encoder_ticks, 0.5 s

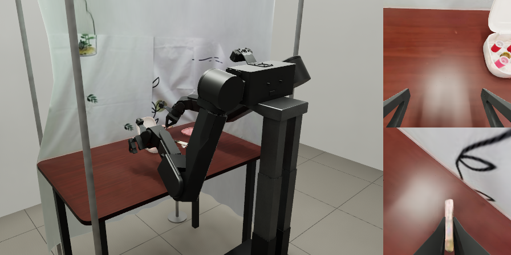R joints -54 -7 -6 -33 20 32 48, 686 -74 59, 52 23 -82, 58 -81 14, 9. L joints 7 -18 -10 106 15 14 -60, 465 245 85, 77 0 -64, 0 -100 0, 97. Camera -768 982 699, 72 -61 -34, -65 -76 0
1432,1970,1984,1669,2277,2413,2590,9,2130,1846,1932,3256,2217,2210,1365,97

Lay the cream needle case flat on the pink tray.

1465,1965,2046,1619,2204,2088,2636,0,2130,1846,1932,3256,2217,2210,1365,100
